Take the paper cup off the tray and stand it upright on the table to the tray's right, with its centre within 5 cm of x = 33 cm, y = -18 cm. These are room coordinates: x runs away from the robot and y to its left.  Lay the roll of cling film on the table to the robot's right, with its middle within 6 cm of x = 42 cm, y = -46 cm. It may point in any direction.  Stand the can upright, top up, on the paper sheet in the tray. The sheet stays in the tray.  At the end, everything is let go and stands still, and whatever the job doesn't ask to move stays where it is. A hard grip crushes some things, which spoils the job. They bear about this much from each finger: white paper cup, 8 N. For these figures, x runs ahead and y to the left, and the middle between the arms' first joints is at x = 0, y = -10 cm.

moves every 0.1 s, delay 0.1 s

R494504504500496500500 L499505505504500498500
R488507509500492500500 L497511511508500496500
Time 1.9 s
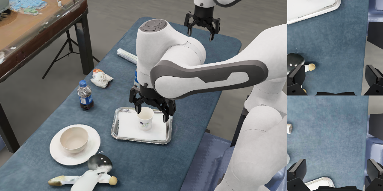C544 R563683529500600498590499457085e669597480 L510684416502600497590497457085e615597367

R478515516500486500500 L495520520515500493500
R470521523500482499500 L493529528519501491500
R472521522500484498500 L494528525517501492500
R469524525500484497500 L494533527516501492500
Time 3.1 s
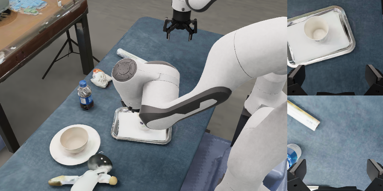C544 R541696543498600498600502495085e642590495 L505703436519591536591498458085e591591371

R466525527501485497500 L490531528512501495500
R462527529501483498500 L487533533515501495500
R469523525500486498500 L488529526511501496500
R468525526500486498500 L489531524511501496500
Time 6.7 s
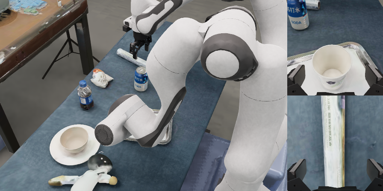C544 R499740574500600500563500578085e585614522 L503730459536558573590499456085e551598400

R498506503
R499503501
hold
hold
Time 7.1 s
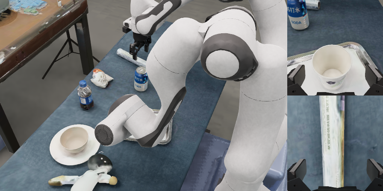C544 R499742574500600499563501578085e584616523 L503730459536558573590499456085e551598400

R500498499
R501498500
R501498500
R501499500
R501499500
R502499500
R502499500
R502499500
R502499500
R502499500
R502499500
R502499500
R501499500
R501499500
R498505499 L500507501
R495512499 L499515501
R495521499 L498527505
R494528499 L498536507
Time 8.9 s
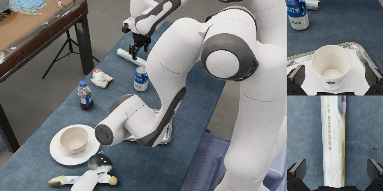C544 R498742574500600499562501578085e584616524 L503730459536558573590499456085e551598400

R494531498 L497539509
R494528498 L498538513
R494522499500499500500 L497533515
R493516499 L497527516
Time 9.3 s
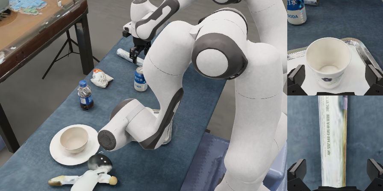C544 R499749574500600499562500578085e582619525 L505737460537557573590497457085e547601404

R493512500 L496524515
R492510500 L496521513500500503500
R493509500 L496519511500500503500
R493509500 L496518510500500503500
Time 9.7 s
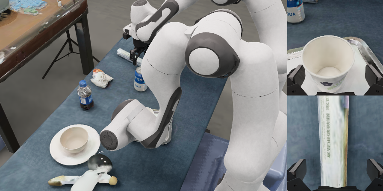C544 R499751574500600499562500579085e581620525 L506741463537557574590497457085e545603407

R493508500 L497518510500501503500
R493508500 L497517510500501503500
R493507500 L496516509
R493507500 L495514507
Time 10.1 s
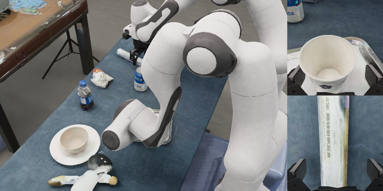C544 R499751574500600499562500579085e581620525 L507742465537557574590498457085e545604408

R493507501 L494513506
R494505501 L493512505
R496503501 L493512505
R498501501 L493512505
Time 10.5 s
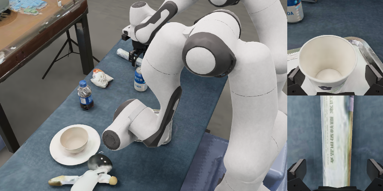C544 R497753574500600499561501579085e580622525 L507743465537557574590498457085e544604409

L494511504
R501498500 L496509503
R502498500 L497505501
R502498499 L498501500
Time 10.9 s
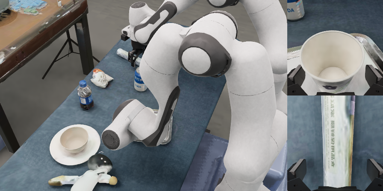C544 R496753574500600499561501579085e579622526 L506746466536558573590499456085e543606410

R502499499 L499498499
R502499499 L499496499
R502499499 L500496498
R502499499 L500496499
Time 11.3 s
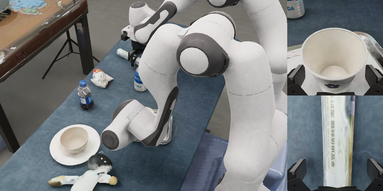C544 R496753574500600499561501579085e579622526 L506747466536558573590500456085e542607411

R502499499 L501496499
R502499499 L502496500
R502499499 L502496500
R502499499 L502497500
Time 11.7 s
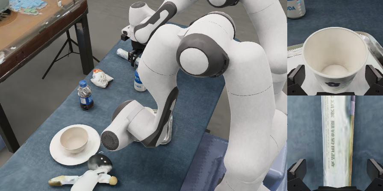C544 R496753574500600499561501579085e579622526 L505747466536558573590500456085e542607411

R502499499 L502497499
R502499499 L502498499
R502499499 L503499498
R502499499 L503499498
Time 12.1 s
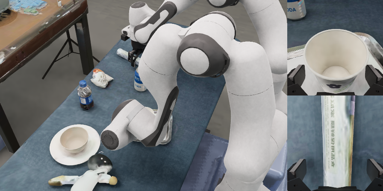C544 R496753574500600499561501579085e579622526 L505746467536558573590500456085e542606411

R502499499 L503500498
R502499499 L502500499
R502498499
R501498499
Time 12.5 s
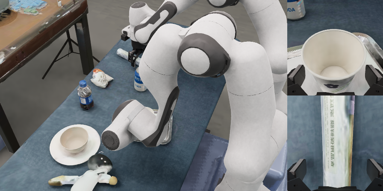C544 R497753574500600499561501579085e579622526 L506746466536558573590500456085e542606410

R501498499
hold
hold
hold
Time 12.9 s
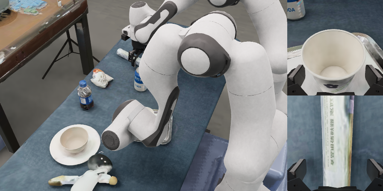C544 R497753574500600499561501579085e580622526 L506746466536558573590500456085e542606410

hold
hold
R500501500500500500460 L500500500500500500481
R500500500500500500460 L500500500500500500481
R500500500500500500460 L500500500500500500484
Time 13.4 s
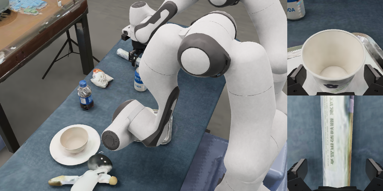C544 R497753574500600499561501579077e580622526 L506746466536558573590500456077e542606410

R499500500500500500460 L500500500500500500493
R499500500500500500460
R499500500500500500460
R500500500500500500460
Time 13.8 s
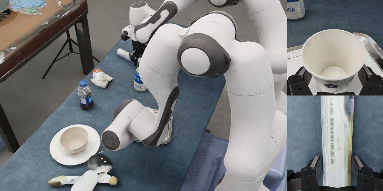C544 R497753574500600499561501579041e580622526 L506746466536558573590500456066e542606410

R500500501500500500463
R500500501500500500463
R500500501500500500463
R500500501
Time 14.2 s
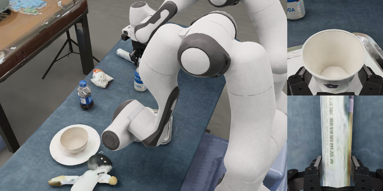C544 R497753574500600499561501579037e580622525 L506746466536558573590500456066e543606410

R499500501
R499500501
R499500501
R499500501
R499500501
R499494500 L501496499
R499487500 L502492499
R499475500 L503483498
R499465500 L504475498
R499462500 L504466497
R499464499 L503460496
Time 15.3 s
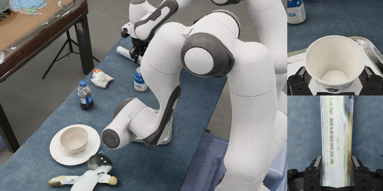C544 R497747574500600499561501579037e581619525 L506742467536557574590501456066e545604408

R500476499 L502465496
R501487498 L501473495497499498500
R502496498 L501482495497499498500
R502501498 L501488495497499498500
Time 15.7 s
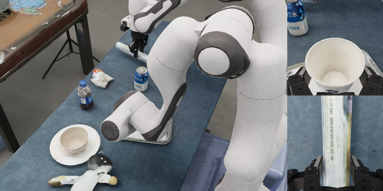C544 R496739575500600499561501579034e584616523 L506732467536557574589502455066e550599403

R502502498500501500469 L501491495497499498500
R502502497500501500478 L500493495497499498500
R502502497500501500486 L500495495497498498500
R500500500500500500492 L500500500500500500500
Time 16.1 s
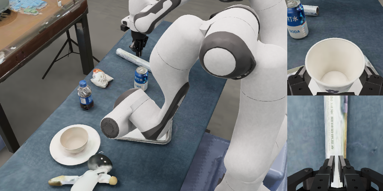C544 R497740574500600499562501579004e584616523 L507729467536557574589502455066e552598401

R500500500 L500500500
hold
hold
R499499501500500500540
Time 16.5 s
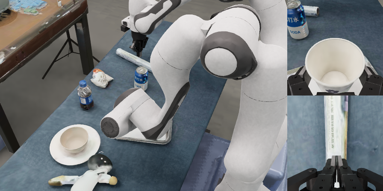C544 R497740574500600499562501579001e584616523 L507729467536557574589502455066e553597401

R499499501500500500540
R499499501500500500540
R499499501500500500540
R499499501500500500540
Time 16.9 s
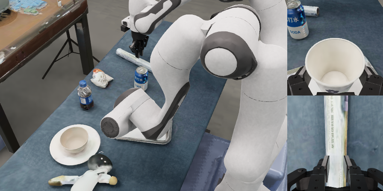C544 R497740574500600499562501579026e584616523 L507729467536557574589502455066e553597401

R499499501500500500540
R499500500500500500540
R499500500500500500537
R499500500500500500529
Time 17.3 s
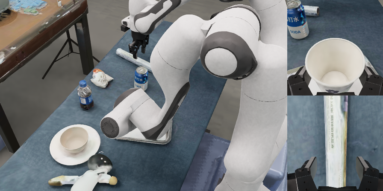C544 R497740574500600499562501579060e584616523 L506729467536557574589502455066e553597401

R499500500500500500520
R499500500500500500512
hold
hold
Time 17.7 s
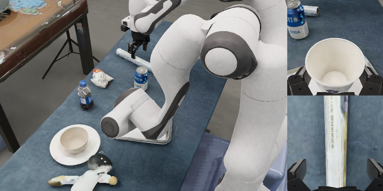C544 R497740574500600499562501579085e584616523 L507729467536557574589502455066e553597401

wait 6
R500509500 L505500504
R500517500 L510500508
R500529500 L520500514
R499539500 L529500520
R498539502 L537499525
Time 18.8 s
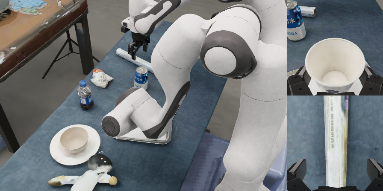C544 R498742574501600498562501579085e583617524 L509729469538556574589501454066e554597402

R496535503 L541498528
R495525504 L535497523499497502500
R494515504501500503500 L535495522499497502500
R493509505501500503500 L536494521499497503500
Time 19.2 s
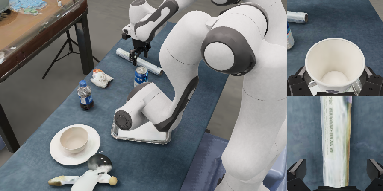C544 R499751573502600498562500579085e581620525 L520731477539555573588500453066e556597404

R493506505501500503500 L539494523500497503500
R494506504 L529494516499497503500
R494506504 L531494516499497502500
R496506503 L531494517499497502500
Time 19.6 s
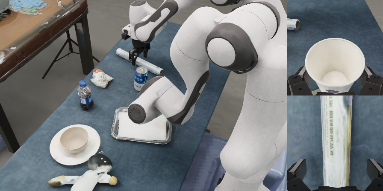C544 R498751574501600499562501579085e581621526 L530730484539555574588501453066e561596405

R497505502 L536494521499497502500
R498504502 L529495516499498502500
R499501501 L531500516499498502500
L531505517499497502500
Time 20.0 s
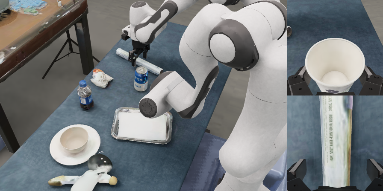C544 R497753574500600499562501579085e580622526 L540730490539555574588500453066e564595406

L527507514499497502500
L521517510499498502500
L512525505498498502500
L504529502498498502500
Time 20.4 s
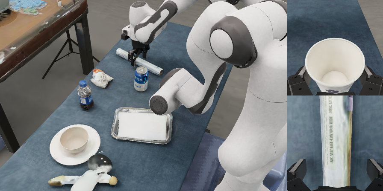C544 R497753574499600499562501579085e580622526 L548732495538555574588501453066e565596408

L500524501498498502500
L498522503
L497518505
L496516505
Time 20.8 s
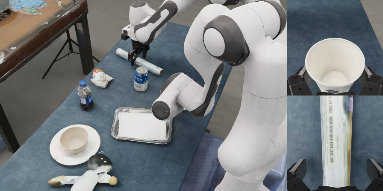C544 R497753574499600499562501579085e580622526 L549739494538556574589502454066e563598412

L496514505
L496512505
L496511505
L495510505
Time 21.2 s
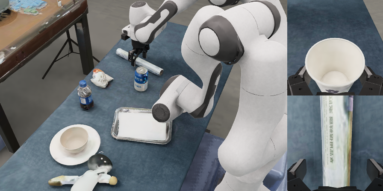C544 R497753574499600499561501579085e580622526 L549743493537557573588502453066e561600415

L495510504
L495507504
L495505504
L494502504501497499500
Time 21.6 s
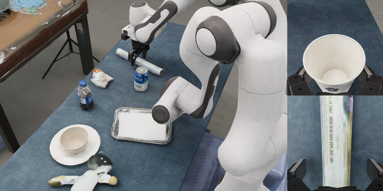C544 R497753575499600499561501579085e580622526 L549745493538558573588502453066e560601417

L494500505501497499500
L494499504502497500500
L495499504502497500500
L496500503
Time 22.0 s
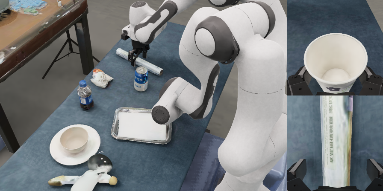C544 R497753575499600499561501579085e580622526 L548745493537557573589502454066e559602418

L498501502
L500501502
L502500502
L502500501
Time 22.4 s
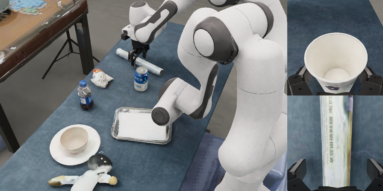C544 R497753575499600499561501579085e580622526 L547746494536556575590502456066e558602418

hold
hold
hold
hold
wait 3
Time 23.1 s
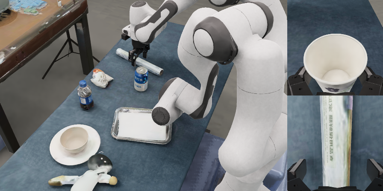C544 R497752574499600499562501579085e580622526 L547745494536556575589502455066e558602418

R499501500500500500460 L500500499499500500519
R499501500500500500460 L500500499499500500519
R499501500500500500460 L500500500499500500516
R499501500501500500460 L500500500499500500508
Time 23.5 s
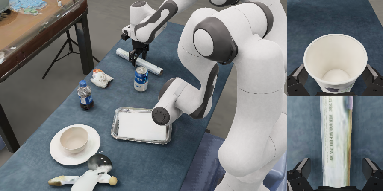C544 R497752574499600499562501579068e580622526 L547745494536556575589502455081e558602418

R499501500501500500460
R499501500501500500460
R499501500501500500460
R499501500501500500463
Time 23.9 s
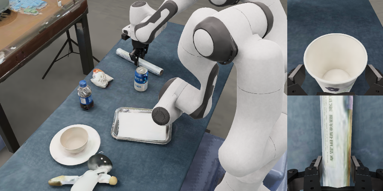C544 R497752574499600499562501579037e580622526 L547746494536556574589502455085e558602418

R499501500501500500463
R499501500501500500463
hold
hold
